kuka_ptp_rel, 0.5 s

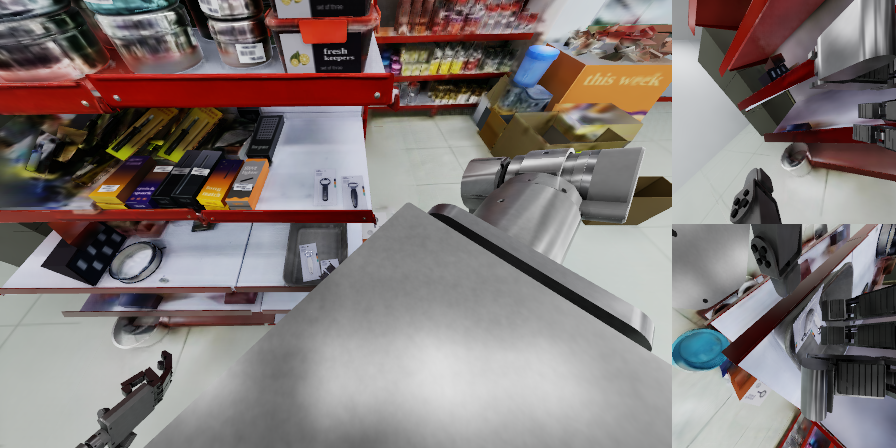R joints -123 92 -146 51 -148 -97 -58, 230 -214 86, 45 -2 -89, -80 44 -42, 38, tips -59 -67 136, -67 -111 133, -44 -130 133, -6 -90 64. L joints -110 -70 -153 2 -32 -68 60, 494 432 -26, 84 46 -28, 41 -89 -22, 129, tips -62 47 147, -94 191 126, -74 219 119, -11 105 32. Torso joints 23. Base. Head -45 55. Camera 43 -43 804, 42 -40 -81, -70 -71 -2

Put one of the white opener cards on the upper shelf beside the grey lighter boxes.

R: PTP_REL {A1 1.20, A2 -0.44, A3 0.51, A4 -0.97, A5 0.79, A6 -0.06, A7 1.17}
R: GRIP(40.3)
L: GRIP(129.0)
